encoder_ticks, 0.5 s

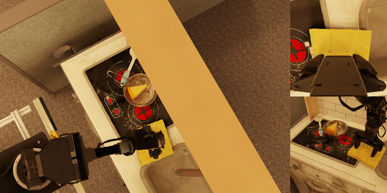R joints -15 22 21 4 45 -10, 311 -76 19, 0 4 -100, -14 -99 -4, 56. Camera 273 -112 1296, 7 12 -99, 89 -46 0
1881,2296,2291,2093,2561,1934,56

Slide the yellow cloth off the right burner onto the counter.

1867,2215,2430,2126,2507,1847,56
